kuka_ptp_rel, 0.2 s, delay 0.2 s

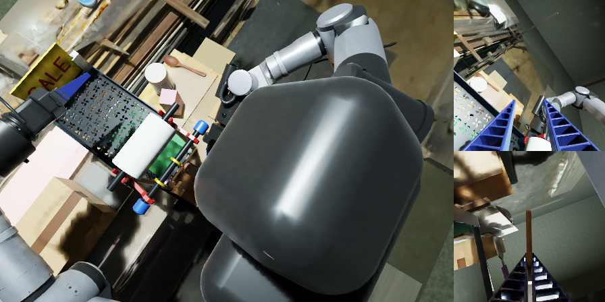R joints -24 -59 54 -107 -121 41 16, 200 -23 140, -13 86 -50, -94 5 33, 7. L joints -74 41 -28 -61 120 74 101, 491 -33 446, 4 -95 -31, -62 -27 74, 42. Camera 113 25 950, 10 -16 -98, -86 -51 0

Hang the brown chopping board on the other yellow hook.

R: PTP_REL {A1 -0.58, A2 0.95, A3 -0.13, A4 1.93, A5 -0.45, A6 0.93, A7 -0.69}
R: GRIP(0.0)
L: GRIP(43.5)
